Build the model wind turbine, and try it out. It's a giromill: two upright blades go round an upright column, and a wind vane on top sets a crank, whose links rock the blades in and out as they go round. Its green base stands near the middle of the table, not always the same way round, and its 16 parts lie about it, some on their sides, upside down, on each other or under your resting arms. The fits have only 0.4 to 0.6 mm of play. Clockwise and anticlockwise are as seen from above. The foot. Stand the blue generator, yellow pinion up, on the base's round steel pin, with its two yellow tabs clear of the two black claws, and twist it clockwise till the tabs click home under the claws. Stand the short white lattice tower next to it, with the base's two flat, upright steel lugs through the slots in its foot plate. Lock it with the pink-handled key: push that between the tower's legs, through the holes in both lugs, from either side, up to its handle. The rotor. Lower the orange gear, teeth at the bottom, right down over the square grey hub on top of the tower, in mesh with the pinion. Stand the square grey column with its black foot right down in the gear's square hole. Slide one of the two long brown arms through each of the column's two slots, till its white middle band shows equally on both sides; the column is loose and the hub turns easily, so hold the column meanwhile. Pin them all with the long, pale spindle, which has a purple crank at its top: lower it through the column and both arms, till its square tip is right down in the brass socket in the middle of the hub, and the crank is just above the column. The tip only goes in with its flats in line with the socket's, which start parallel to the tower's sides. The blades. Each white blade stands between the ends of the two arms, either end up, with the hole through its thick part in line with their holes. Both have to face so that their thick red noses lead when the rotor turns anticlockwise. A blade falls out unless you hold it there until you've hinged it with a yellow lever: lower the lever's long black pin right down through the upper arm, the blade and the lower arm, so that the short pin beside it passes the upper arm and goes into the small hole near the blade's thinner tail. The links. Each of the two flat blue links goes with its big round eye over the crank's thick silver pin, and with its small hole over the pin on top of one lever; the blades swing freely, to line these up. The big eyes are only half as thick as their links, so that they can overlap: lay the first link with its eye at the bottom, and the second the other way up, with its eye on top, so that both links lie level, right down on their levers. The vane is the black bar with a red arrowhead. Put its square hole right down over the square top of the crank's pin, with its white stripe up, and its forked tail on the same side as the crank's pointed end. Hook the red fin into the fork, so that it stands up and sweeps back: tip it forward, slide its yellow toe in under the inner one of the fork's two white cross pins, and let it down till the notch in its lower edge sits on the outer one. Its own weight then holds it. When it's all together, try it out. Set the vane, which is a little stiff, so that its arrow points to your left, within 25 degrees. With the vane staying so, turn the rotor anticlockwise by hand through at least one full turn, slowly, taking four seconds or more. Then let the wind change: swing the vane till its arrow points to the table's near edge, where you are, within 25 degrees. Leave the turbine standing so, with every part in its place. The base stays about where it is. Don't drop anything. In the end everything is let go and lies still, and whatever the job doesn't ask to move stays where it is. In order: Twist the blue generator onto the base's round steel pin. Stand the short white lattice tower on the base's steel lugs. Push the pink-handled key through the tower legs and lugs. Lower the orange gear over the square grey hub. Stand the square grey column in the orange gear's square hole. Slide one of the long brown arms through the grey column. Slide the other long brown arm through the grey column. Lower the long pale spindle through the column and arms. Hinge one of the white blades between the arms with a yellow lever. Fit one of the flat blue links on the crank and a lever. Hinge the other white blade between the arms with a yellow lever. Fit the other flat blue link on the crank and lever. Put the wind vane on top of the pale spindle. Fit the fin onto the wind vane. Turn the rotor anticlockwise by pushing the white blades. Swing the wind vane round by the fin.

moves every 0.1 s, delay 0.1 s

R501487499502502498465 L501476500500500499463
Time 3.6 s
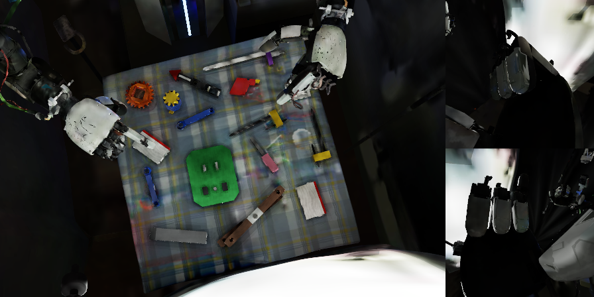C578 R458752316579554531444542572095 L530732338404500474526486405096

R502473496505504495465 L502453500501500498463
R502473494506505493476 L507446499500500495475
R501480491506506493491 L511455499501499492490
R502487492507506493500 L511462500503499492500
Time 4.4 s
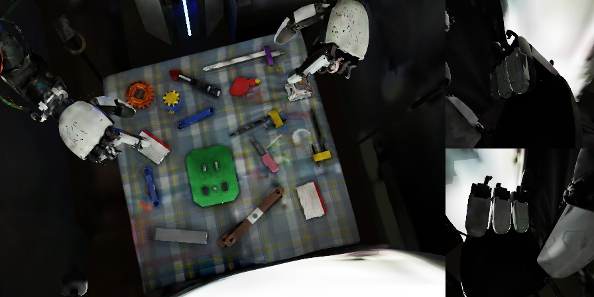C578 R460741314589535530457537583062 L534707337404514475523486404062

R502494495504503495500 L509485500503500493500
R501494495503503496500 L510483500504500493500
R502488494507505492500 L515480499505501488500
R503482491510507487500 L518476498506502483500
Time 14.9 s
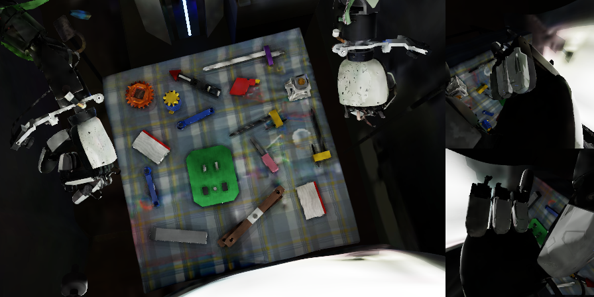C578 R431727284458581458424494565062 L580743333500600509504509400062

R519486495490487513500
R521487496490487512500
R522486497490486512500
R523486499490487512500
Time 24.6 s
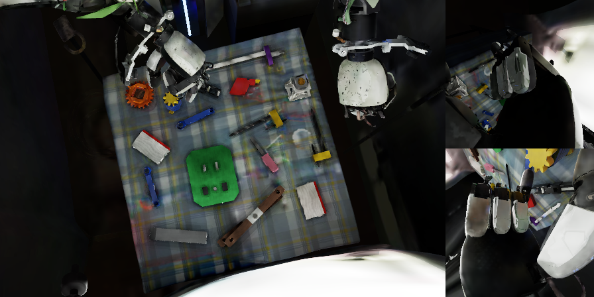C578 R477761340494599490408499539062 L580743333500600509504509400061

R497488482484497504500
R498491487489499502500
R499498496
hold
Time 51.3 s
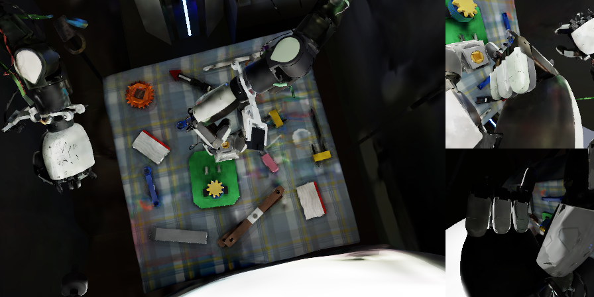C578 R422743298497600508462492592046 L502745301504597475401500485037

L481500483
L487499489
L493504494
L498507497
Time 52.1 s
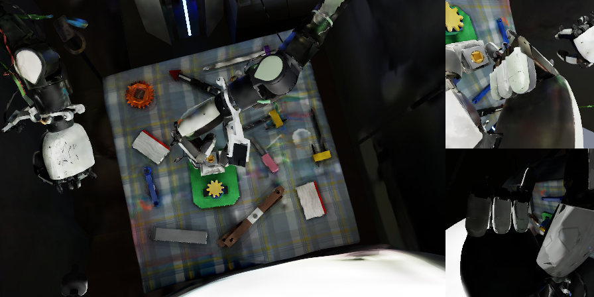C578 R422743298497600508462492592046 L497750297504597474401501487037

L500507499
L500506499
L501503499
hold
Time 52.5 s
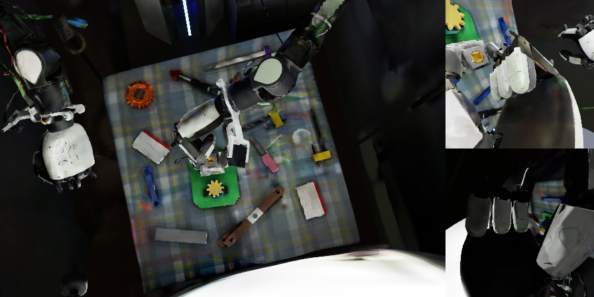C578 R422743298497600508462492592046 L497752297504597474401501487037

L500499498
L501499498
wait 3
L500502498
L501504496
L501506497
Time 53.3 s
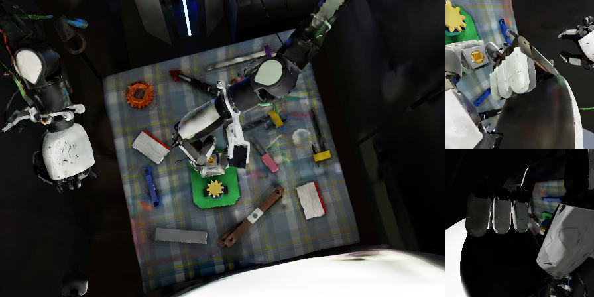C578 R422743298497600508462492592046 L497752296504596473401500487037

L500506498
L499507498501500501490
L499506498
L500504500
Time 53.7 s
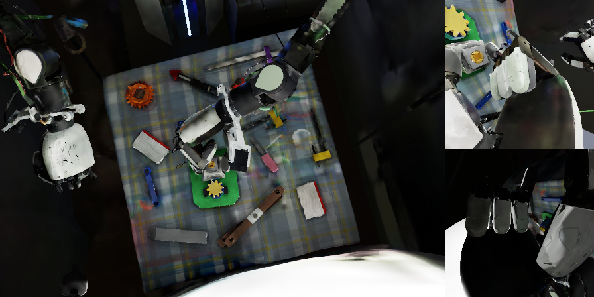C578 R422743298497600508462492592046 L498755295503596474401500486037

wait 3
L499501501
hold
L499503501
L498506502501499500490
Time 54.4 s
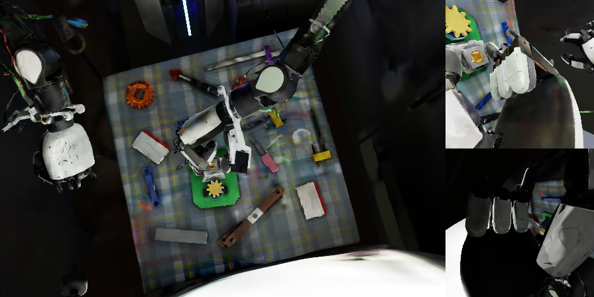C578 R422743298497600508462492592046 L498755295503596474401499486037

L498505502
L499502501
hold
hold
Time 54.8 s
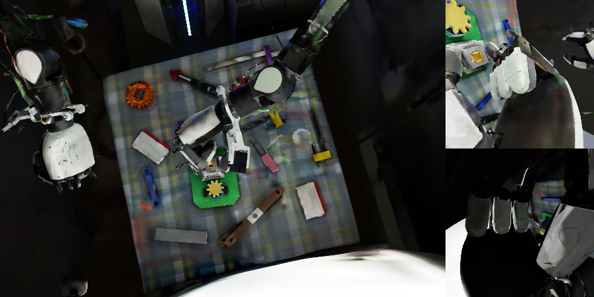C578 R422743298497600508462492592046 L497757295503597475401500486037

hold
L501501499499499500490
L501502499
L501504499
L501504500
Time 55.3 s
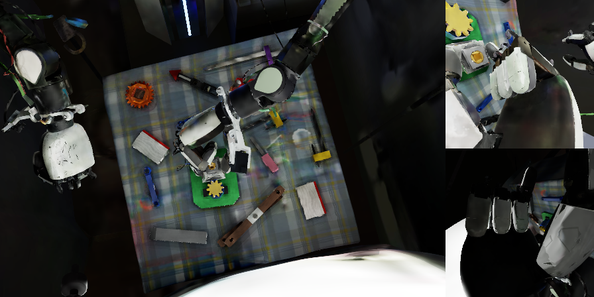C578 R422743298497600508462492592046 L498757295504596474401500485037

L500504501
L499505501
L499506501
L499507502
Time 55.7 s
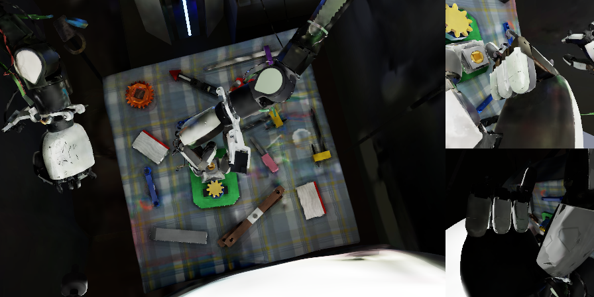C578 R422743298497600508462492592046 L497757294503596473401499485037

L500500500500500500490
hold
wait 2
L499501500
hold
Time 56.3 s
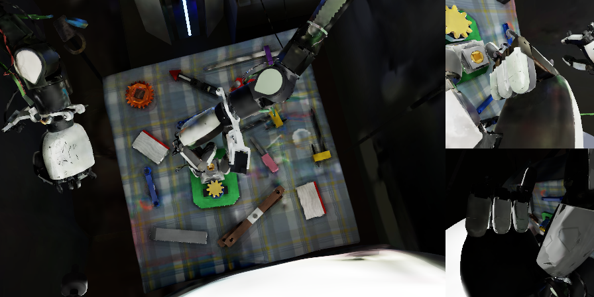C578 R422743298497600508462492592046 L497757294503596473401499485037

L499501501500502500490
L499501502500504500490
hold
L501501501
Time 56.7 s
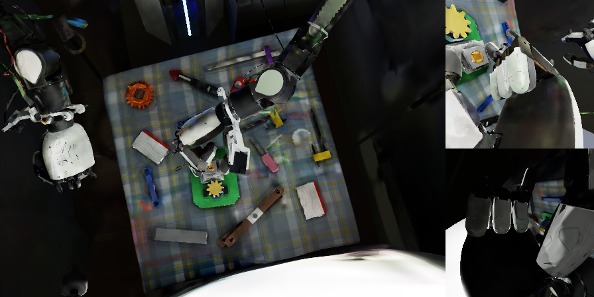C578 R422743298497600508462492592046 L497757294502596472401499487037

L502501500500498500490
L502501499500497500490
L502501499500496500490
L501501499500496500490
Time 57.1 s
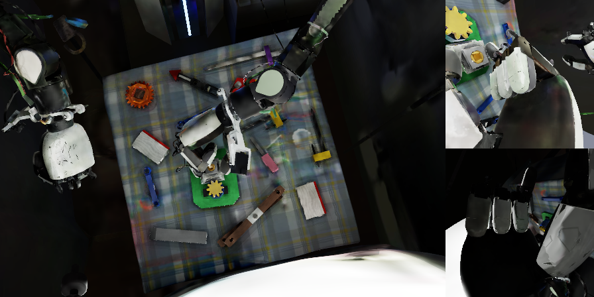C578 R422743298497600508462492592046 L497757294502596473401498484037

hold
L499501500
L499501500500501499490
L499501501500503499490
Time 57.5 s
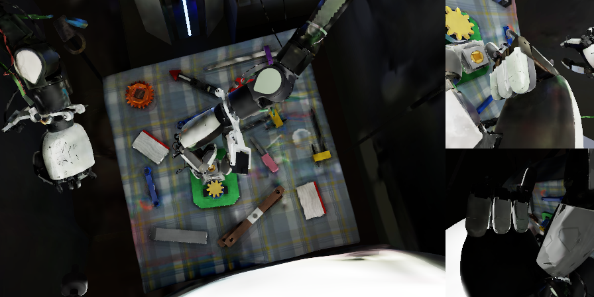C578 R422743298497600508462492592046 L497757293503596473402498482037

L499501502500503500490
L500501502
hold
hold
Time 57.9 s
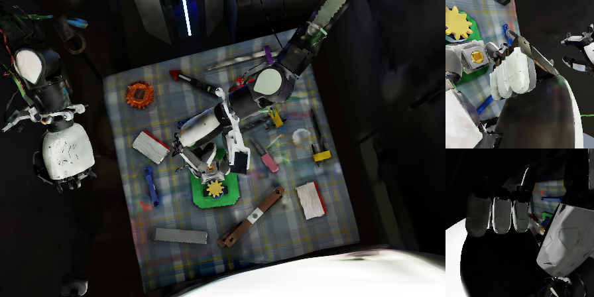C578 R422743298497600508462492592046 L497757294503596473401498484037

hold
hold
L500502501
L500503501
L500505500
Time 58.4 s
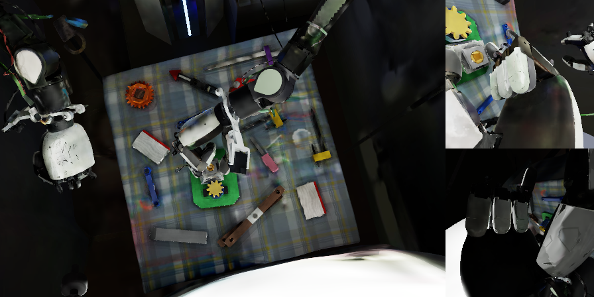C578 R422743298497600508462492592046 L497757294503596472401498485037

L501506500
L500500500
L500500500500500500490
hold
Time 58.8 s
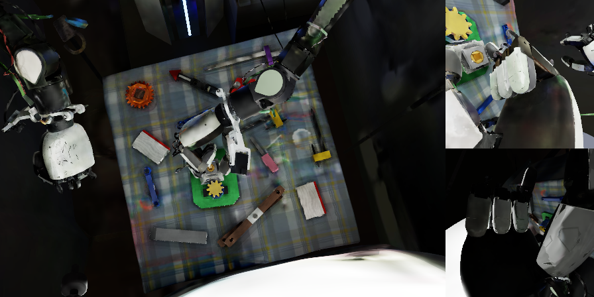C578 R422743298497600508462492592046 L497757294502596473401498484037

hold
hold
L500497500
L501493500
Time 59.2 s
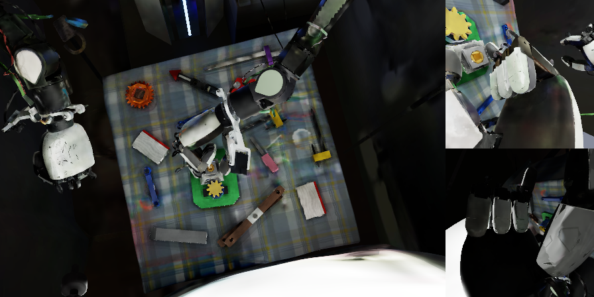C578 R422743298497600508462492592046 L497757294502596473401498484037

L500493500
L499495499
L499496499
L499496498
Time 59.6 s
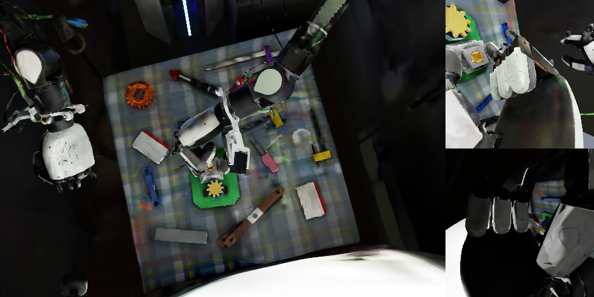C578 R422743298497600508462492592046 L497757294502596474401498485037

L499496498
L499496498
L499496498
L500497499
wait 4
L501499502
L503498504500500499490
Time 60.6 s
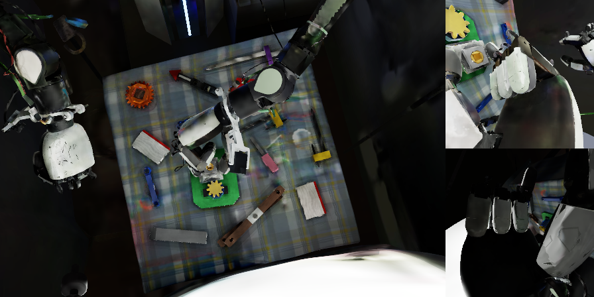C578 R422743298497600508462492592046 L497756294502596473401498485037

L502499503
hold
hold
hold
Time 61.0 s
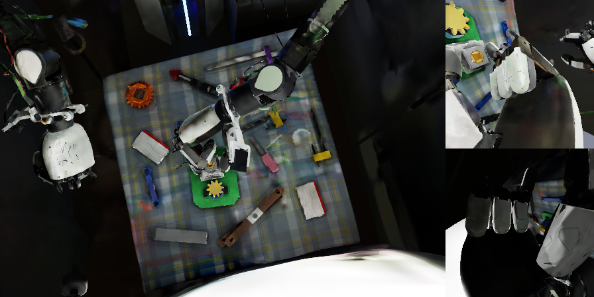C578 R422743298497600508462492592046 L497756295502596474401498485037

L502501500
L503501499501500499490
L502502500
L500501499
hold
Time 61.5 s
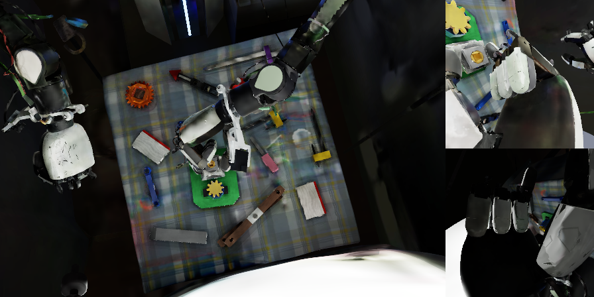C578 R422743298497600508462492592046 L497756295503597474401499485037

hold
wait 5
L500501501
L499502501499501501490
L498503501
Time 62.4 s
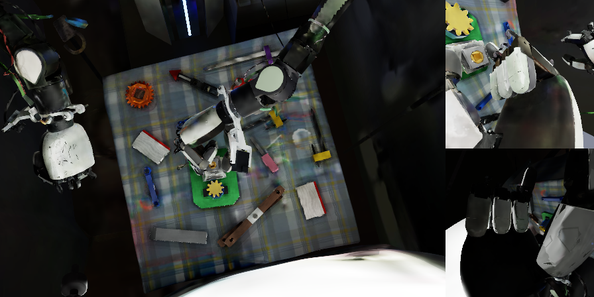C578 R422743298497600508462492592046 L498756295503596473401499485037

L499506502
L500506501
L501506501
L500506502
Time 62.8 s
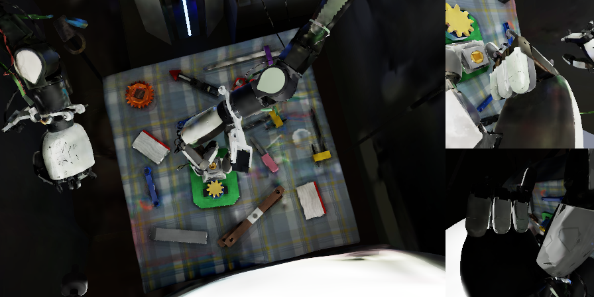C578 R422743298497600508462492592046 L498757295503596473401499486037

L499506502
L499506501
L499507502
L499508502
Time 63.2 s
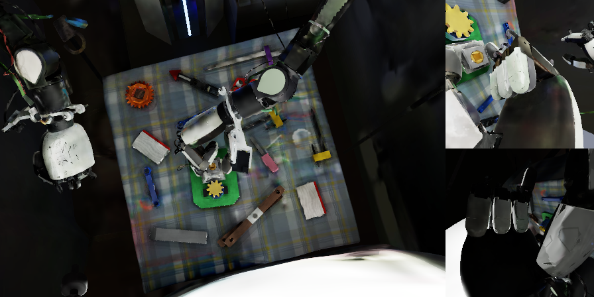C578 R422743298497600508462492592046 L498757294502596472401498486037

L499510503
L500500500500500500490
L500500500
hold
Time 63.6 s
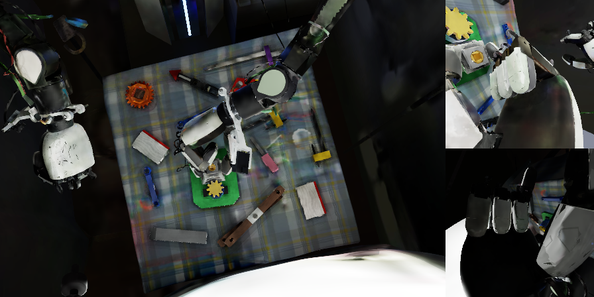C578 R422743298497600508462492592046 L498757294502596471401498486037

L501503501
L500503501
L499503500
L498502501500503500490
L498501503500506500490
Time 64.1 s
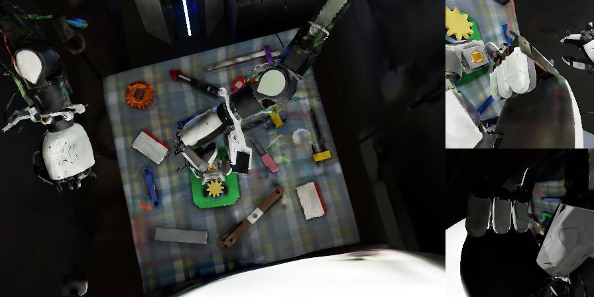C578 R422743298497600508462492592046 L498757294502596471401498486037

L501501503500504500490
L503501502
L502501501501497500490
L501502500501495500490
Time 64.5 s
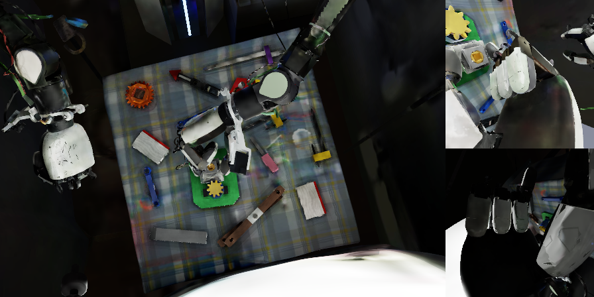C578 R422743298497600508462492592046 L497757294501596471401498489037

L501502499500493500490
L500501499500493500490
L499502500500496500490
L498502499
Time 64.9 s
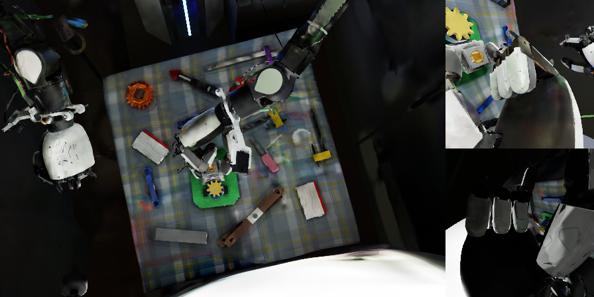C578 R422743298497600508462492592046 L497757293502596472402497481037

L498502501500503500490
L498501502500505500490
L500501502500504500490
L502502501
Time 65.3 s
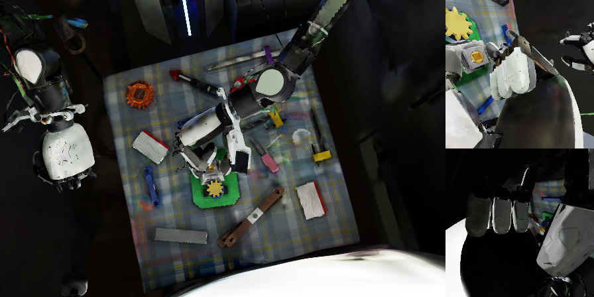C578 R422743298497600508462492592046 L497757294502596471401497485037

L502501501
L502502501
L501502501
L500502501
L500502501
L501502501
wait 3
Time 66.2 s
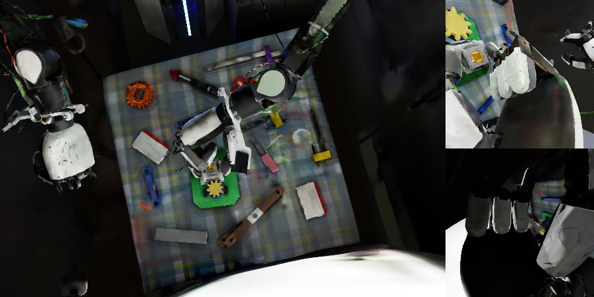C578 R422743298497600508462492592046 L497757294501596471401497486037

hold
L500503501
L500504501
L501505500
L502506500
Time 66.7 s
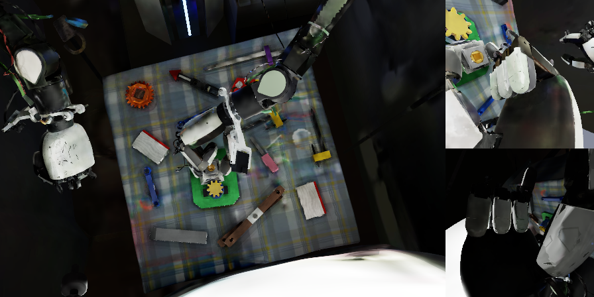C578 R422743298497600508462492592046 L497757294500596470401496487037

L500500500
L500500500500500500490
hold
hold
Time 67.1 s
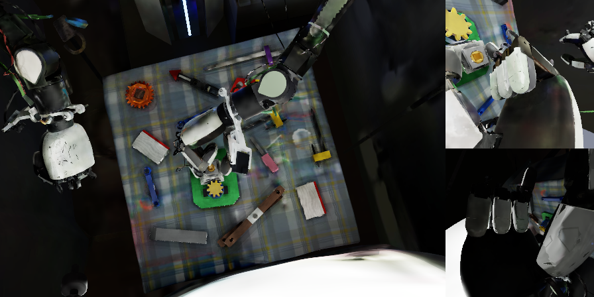C578 R422743298497600508462492592046 L497757293500596471401496487037

L500497500
L500493500
L500493500
L499494499
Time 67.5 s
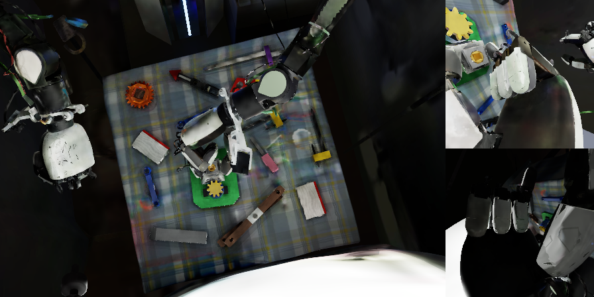C578 R422743298497600508462492592046 L498757294501596471401497486037

L498496499
L498496499
L498496499
L498496499
L498496499
L499497499
L500497499
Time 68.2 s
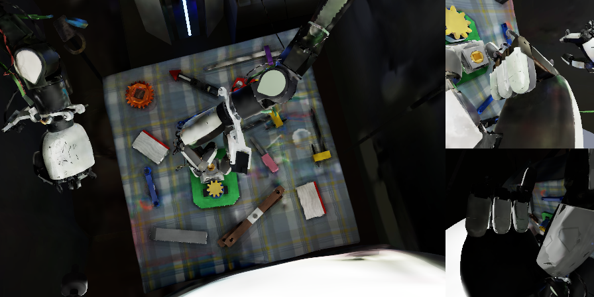C578 R422743298497600508462492592046 L497756294501596472401497486037

hold
hold
hold
hold
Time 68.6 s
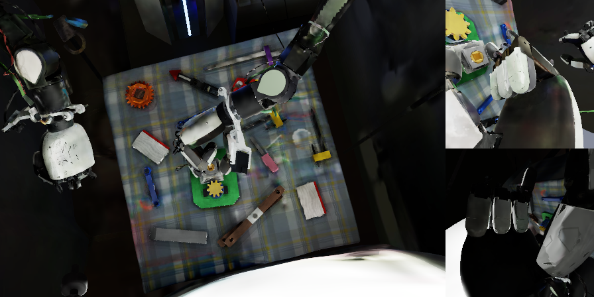C578 R422743298497600508462492592046 L497756294501596471401497486037

L501500503501499499490
L502500506502499498490
L501499504
hold
hold
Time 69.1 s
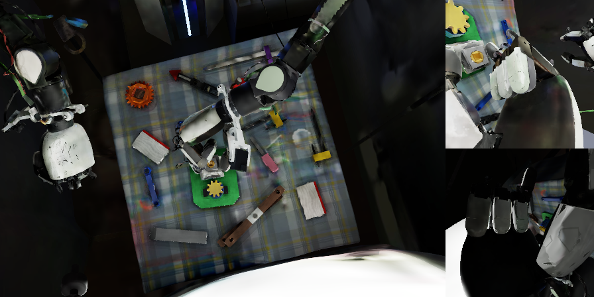C578 R422743298497600508462492592046 L497756295502596473401498486037

hold
hold
L500501499
L501502499500499499490
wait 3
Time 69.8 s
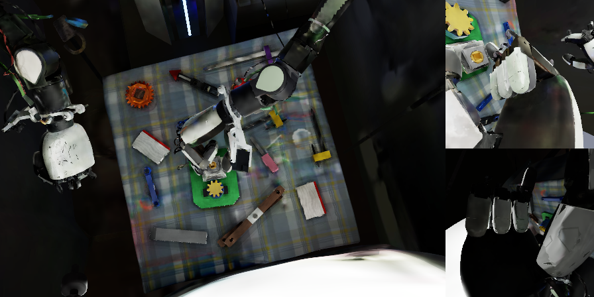C578 R422743298497600508462492592046 L498756295503596473401499485037

hold
L498501501
L497502501
L498504501
L499505501
L499505501
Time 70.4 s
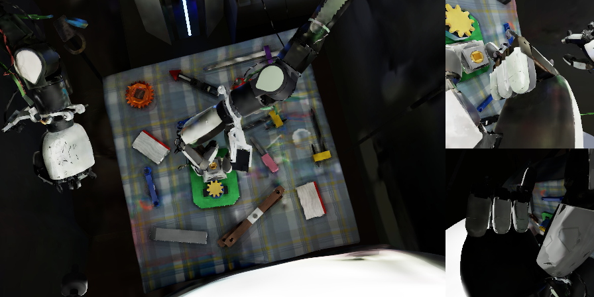C578 R422743298497600508462492592046 L498756295504596472401500485037

L499505501
L499505501
L499505501
L500506501
